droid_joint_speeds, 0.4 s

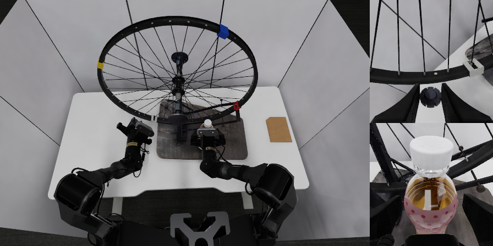R joints 51 104 -47 79 -49 -46, 373 -102 161, 90 -4 -43, -3 -100 3, 88. L joints -30 93 -35 -43 -48 71, 411 203 200, 97 3 -25, -16 -70 -70, 28. Camera -81 11 1035, 50 -2 -87, -4 -100 0

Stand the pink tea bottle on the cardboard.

[-0.02, 0.02, -0.02, 0.01, 0.02, -0.01, 0.22, 0.00, 0.00, 0.00, 0.00, 0.00, 0.00, 1.00]
